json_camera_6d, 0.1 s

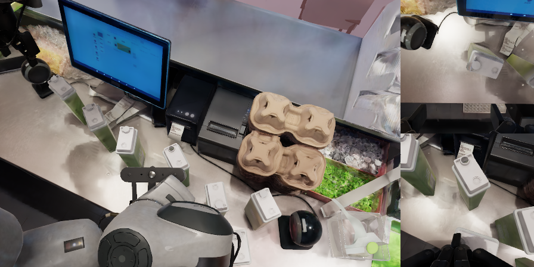R -91 163 681, 0 4 100, 100 1 0, 0. L -495 -201 773, -8 60 80, 92 36 -18, 89. Camera 906, 0 -45 -89
{"right": {"position": [-0.091, 0.163, 0.681], "rotation": [0.015, -0.999, 0.040, 1.000, 0.015, 0.000], "gripper": 0.000}, "left": {"position": [-0.495, -0.201, 0.773], "rotation": [0.394, -0.714, 0.579, 0.916, 0.359, -0.182], "gripper": 0.089}}

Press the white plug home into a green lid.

{"right": {"position": [-0.087, 0.174, 0.691], "rotation": [0.004, -0.998, 0.064, 1.000, 0.004, -0.004], "gripper": 0.000}, "left": {"position": [-0.495, -0.201, 0.773], "rotation": [0.394, -0.714, 0.579, 0.916, 0.359, -0.181], "gripper": 0.089}}
